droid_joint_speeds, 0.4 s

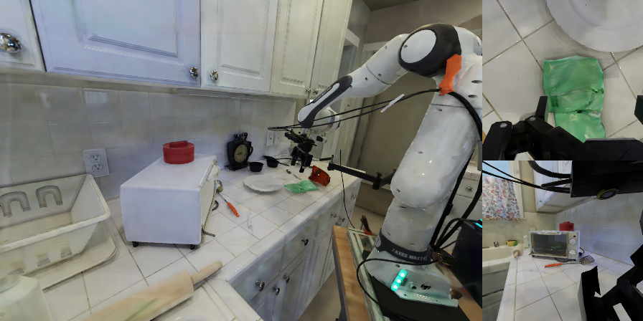R joints -34 -5 -16 -138 13 137 89, 345 -361 117, 18 7 -98, 54 -84 4, 88. Camera 326 628 448, 30 -90 -30, -94 -33 6

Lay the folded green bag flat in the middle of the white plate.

[-0.04, 0.12, -0.03, 0.00, -0.37, 0.10, -0.01, 0.00]
